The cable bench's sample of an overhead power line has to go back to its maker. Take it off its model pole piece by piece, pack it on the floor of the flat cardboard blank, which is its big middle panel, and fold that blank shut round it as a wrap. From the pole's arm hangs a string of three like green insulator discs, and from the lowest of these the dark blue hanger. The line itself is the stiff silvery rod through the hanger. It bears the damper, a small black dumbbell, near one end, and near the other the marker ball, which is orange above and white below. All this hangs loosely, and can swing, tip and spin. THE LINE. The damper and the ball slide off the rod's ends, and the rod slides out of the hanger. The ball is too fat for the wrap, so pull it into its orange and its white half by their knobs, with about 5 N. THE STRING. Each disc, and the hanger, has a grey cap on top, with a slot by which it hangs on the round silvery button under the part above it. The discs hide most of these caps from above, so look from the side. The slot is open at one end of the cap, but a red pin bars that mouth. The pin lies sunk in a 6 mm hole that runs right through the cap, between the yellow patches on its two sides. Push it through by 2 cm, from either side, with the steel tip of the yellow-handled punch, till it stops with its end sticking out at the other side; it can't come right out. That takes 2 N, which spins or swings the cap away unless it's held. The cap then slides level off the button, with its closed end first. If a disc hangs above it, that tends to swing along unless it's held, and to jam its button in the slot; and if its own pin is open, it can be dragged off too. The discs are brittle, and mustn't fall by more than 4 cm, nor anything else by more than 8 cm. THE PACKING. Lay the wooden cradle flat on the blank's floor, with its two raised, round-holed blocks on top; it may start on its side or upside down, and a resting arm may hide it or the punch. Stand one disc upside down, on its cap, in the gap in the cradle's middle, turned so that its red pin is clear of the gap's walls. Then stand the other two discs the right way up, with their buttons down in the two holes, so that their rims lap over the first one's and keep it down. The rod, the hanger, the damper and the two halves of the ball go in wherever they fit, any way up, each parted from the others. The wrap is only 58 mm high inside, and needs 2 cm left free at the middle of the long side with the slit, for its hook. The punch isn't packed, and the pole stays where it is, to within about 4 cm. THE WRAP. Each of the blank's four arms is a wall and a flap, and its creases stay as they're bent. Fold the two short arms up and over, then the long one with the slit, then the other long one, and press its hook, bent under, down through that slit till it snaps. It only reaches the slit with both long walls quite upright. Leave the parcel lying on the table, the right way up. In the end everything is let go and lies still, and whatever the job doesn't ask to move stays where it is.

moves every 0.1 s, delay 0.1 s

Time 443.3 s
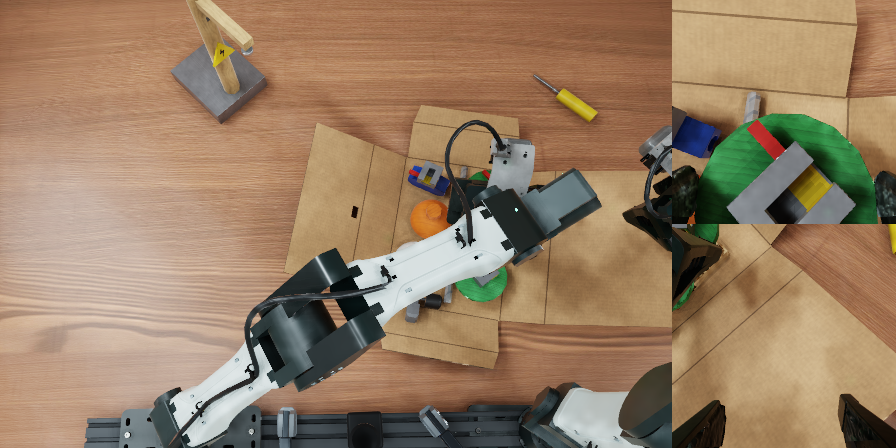C571 R589681320471589536577500564057 L548705334505578562599503489078

L500512501
L500511501
L500508501
L500505501
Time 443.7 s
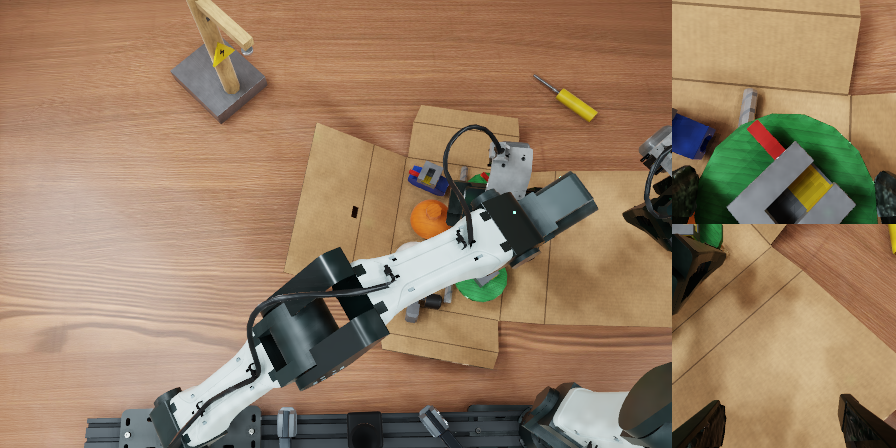C571 R589681320471589536577500564057 L548708334505578562599503489078

L500503501
L500502501
L500502500
hold
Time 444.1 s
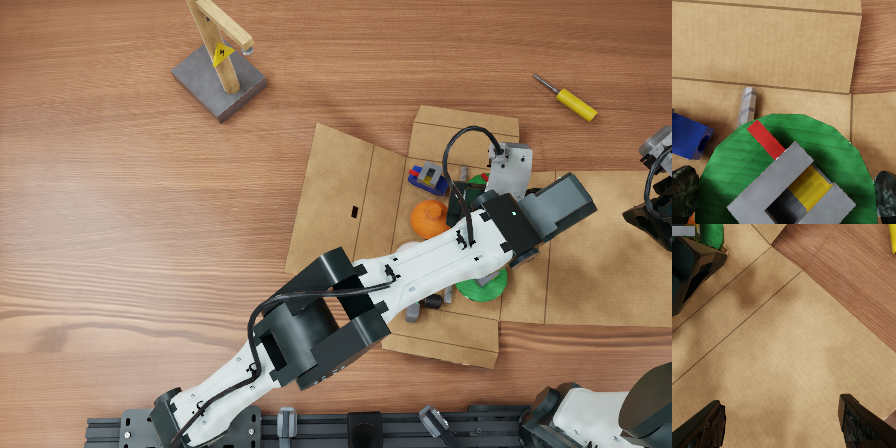C571 R589681320471589536577500564057 L548709334505578562599502489078

hold
hold
hold
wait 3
L499501500
